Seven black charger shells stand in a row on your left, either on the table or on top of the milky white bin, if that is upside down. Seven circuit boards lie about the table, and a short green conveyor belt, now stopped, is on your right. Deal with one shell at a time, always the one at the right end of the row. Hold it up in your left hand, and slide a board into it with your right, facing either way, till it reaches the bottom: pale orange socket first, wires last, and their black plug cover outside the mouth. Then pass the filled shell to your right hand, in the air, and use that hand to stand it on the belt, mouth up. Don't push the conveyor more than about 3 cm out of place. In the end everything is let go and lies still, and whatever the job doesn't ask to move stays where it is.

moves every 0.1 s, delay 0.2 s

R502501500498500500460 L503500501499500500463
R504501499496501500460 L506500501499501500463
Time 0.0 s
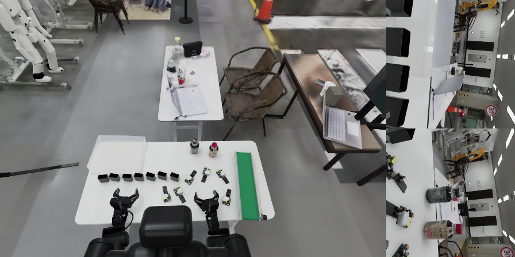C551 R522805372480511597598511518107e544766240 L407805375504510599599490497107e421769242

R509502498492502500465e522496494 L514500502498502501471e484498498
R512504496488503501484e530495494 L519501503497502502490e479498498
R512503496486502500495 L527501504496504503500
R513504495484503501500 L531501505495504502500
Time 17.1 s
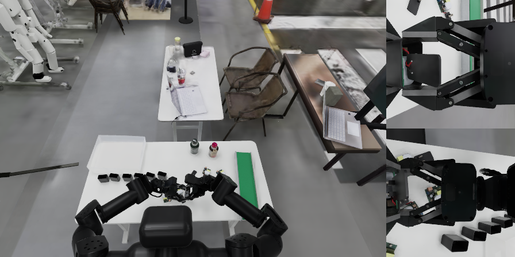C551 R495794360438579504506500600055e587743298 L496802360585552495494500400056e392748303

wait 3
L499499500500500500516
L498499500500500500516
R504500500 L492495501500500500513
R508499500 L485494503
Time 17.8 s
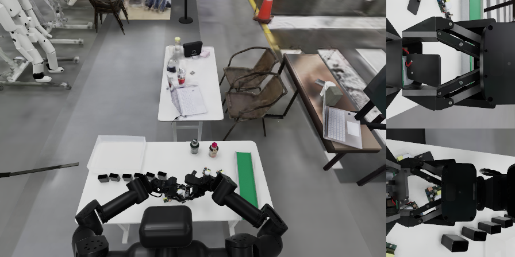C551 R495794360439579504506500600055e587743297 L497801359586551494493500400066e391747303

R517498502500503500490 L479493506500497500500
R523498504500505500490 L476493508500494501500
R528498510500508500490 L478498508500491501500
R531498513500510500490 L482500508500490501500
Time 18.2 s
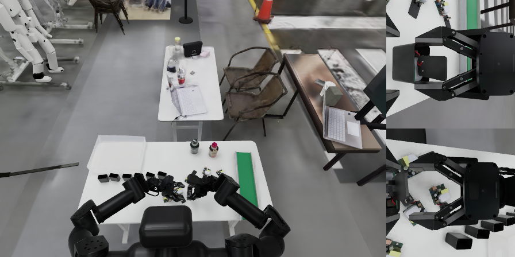C551 R500794361439579506509500600055e590742295 L490797361586551497497500400069e387746301

R533499516500513500490 L485505508499488501500
R533500518500514500490 L487506510499486501500
R532501519499514500490 L489507508499485501500
R532500519499515500490 L489507508500485501500
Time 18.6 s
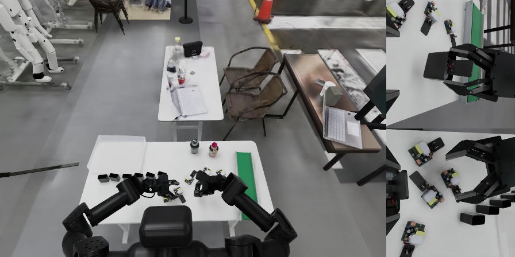C551 R512794367440578516526499597055e593740291 L485797365585551512514500401069e382745297

R532500519500515499490 L489507508499486501500
R533500519500514499490 L488508509499485501500
R532499519500514500490 L488507509500485500500
R532499519500514500490 L488508507499485500500
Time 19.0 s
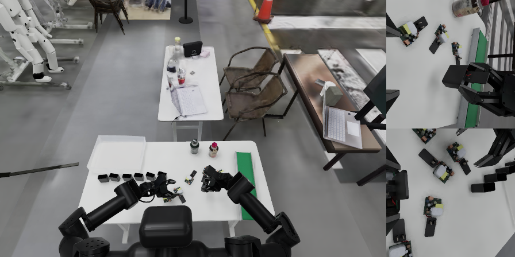C551 R526794377446579529547500588055e594740288 L481798370580551533538501407069e379747292

R530499518500514501490 L488509508499485501500
R530499519500514501490 L489508508499486501500
R531500519500515500490 L489507508499486501500e504511486
R530499519500515500490 L490507508499485501500e506512486
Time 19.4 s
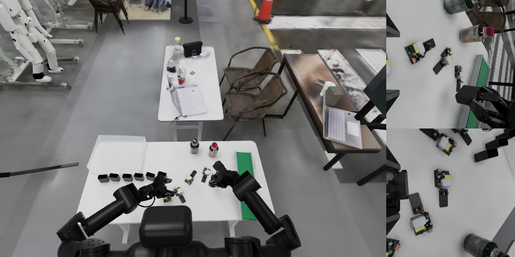C551 R537794384452579538562500578055e594741287 L477800374572551547554500416069e379749288

R529499518500514501490 L491507508499485500500
R530499519500514501490 L491507507499486500500
R530499519500514501490 L491507508500485500500
R529497520501514501490 L491507508499485500500
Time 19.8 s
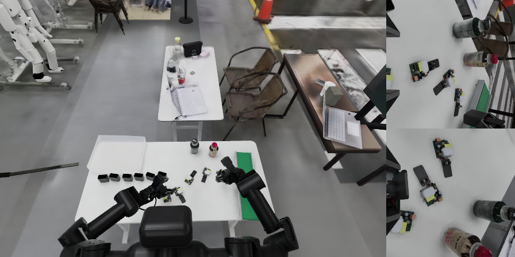C551 R550795391462579547577500564055e592743288 L472802378560551561571500430069e382753284

R530495522501514501490 L491508507499486500500
R530495521501514501490 L490506508500486501500
R530494522501514500490 L490507507499485500500
R529495521501514500490 L491508508499485500500
